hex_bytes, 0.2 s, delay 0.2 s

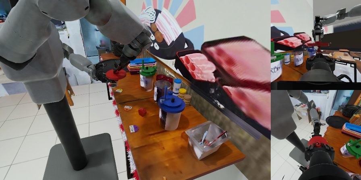R -118 335 753, -46 75 48, 71 -1 70, 32. L -127 411 756, 70 -7 -71, -71 1 -70, 9. Camera 590, 0 53 85, 100 1 0

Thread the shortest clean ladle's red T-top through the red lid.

7F0803810800800800FF6800800800800800800FFF
